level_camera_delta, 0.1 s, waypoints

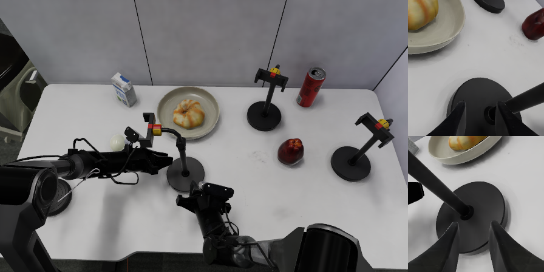R -19 769 293, -23 49 84, 90 44 -1, 22. L -114 771 378, 80 51 32, 57 -50 -64, 23. Camera 846, -1 86 51, 100 1 0

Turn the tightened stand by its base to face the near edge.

R500513491495511498499 L495511515505505505499
